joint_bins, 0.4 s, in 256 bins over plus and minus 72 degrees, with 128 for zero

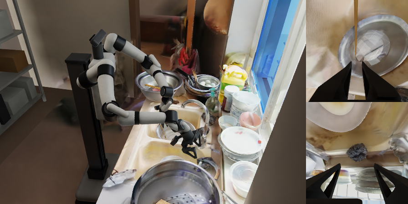R joints -35 54 -22 -88 -87 -49 -37, 575 -371 223, 53 -15 -83, 27 96 -1, 90. L joints -56 1 -72 -75 -102 -76 -25, 392 -78 131, 9 1 -100, 87 50 8, 26. Camera 444 -1289 1143, -9 82 -56, 99 11 0

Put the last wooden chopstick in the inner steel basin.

128 128 128 128 128 128 128 255 137 123 120 143 104 140 147 78
